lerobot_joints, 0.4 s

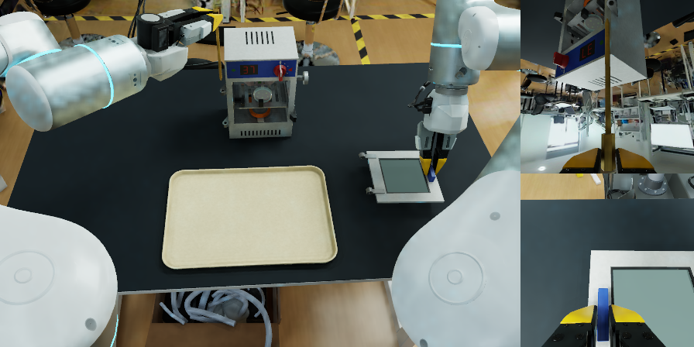R joints -131 49 -41 83 -32 17 -93, 703 -402 58, -51 0 -86, 2 100 -1, 11. L joints 103 61 16 96 125 104 48, 847 86 377, 75 -62 -24, 64 77 -1, 13. Camera 76 26 857, 62 -3 -79, -4 -100 1
{"right_j1.pos": -131.1, "right_j2.pos": 49.1, "right_j3.pos": -40.8, "right_j4.pos": 82.6, "right_j5.pos": -32.3, "right_j6.pos": 17.4, "right_j7.pos": -92.8, "right_grip.pos": 8, "left_j1.pos": 103.0, "left_j2.pos": 61.1, "left_j3.pos": 15.8, "left_j4.pos": 96.1, "left_j5.pos": 124.6, "left_j6.pos": 103.7, "left_j7.pos": 48.3, "left_grip.pos": 9}

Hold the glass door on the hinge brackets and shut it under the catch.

{"right_j1.pos": -134.0, "right_j2.pos": 52.6, "right_j3.pos": -38.3, "right_j4.pos": 85.7, "right_j5.pos": -32.8, "right_j6.pos": 16.2, "right_j7.pos": -92.9, "right_grip.pos": 0, "left_j1.pos": 103.0, "left_j2.pos": 61.1, "left_j3.pos": 15.8, "left_j4.pos": 96.1, "left_j5.pos": 124.6, "left_j6.pos": 103.7, "left_j7.pos": 48.3, "left_grip.pos": 0}
